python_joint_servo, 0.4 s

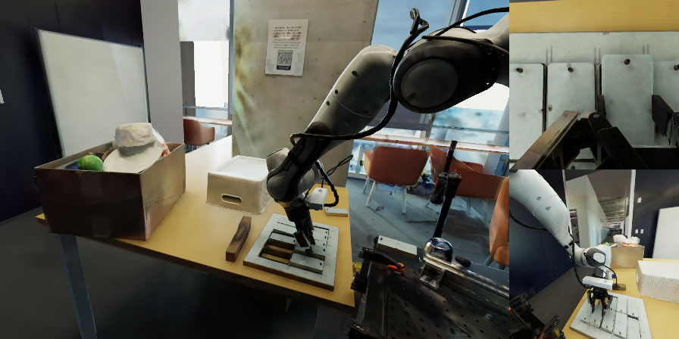R joints 2 58 -21 -93 9 125 -29, 522 -195 53, -43 -7 -90, -17 99 0, 49. Camera 352 525 559, 46 -83 -32, -86 -50 5
arm.servo_j([0.039, 1.007, -0.361, -1.620, 0.165, 2.181, -0.507])
arm.gripper.move(0.049)

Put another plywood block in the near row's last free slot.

arm.servo_j([0.037, 1.025, -0.359, -1.597, 0.167, 2.179, -0.504])
arm.gripper.move(0.009)
